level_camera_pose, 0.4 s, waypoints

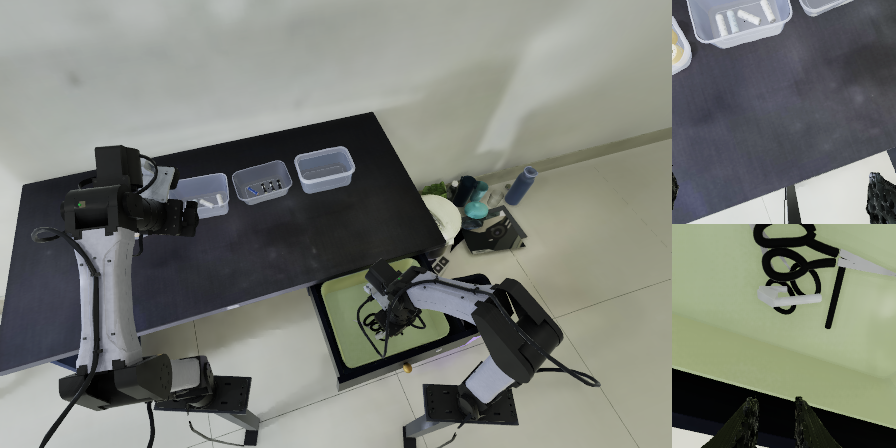R 171 963 313, 1 100 -2, 80 0 60, 21. L -321 644 428, 1 86 51, 100 1 -5, 94. Camera 960, 2 84 55, 100 -2 0
R543741328501600498580500560021 L420661357501586551600501495094

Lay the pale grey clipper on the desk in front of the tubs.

R544751334503600495600496491020
